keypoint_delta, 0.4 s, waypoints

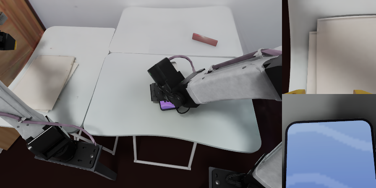R 55 536 352, -6 80 60, 100 2 8, 71. L -531 399 494, 10 88 47, 99 -2 -17, 33. Camera 554, -7 84 54, 100 8 0

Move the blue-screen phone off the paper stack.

R499499502510499501487499499 L500498500494500503503500502
